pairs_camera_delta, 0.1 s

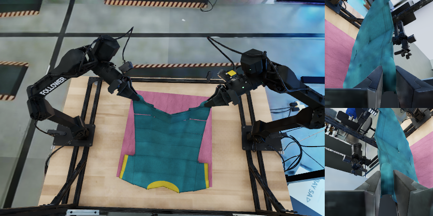R 157 -13 669, -86 48 19, 8 -23 97, 12. L -90 -36 680, 76 64 13, -3 24 -97, 12. Camera 1034, 0 -43 -90

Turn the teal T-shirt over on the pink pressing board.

R: position x=+1 y=-7 z=+13 rotation rx=+1.3 ry=+0.5 rz=-0.3 grip=-12 | L: position x=+2 y=-6 z=+13 rotation rx=+1.3 ry=+0.4 rz=-0.1 grip=-12
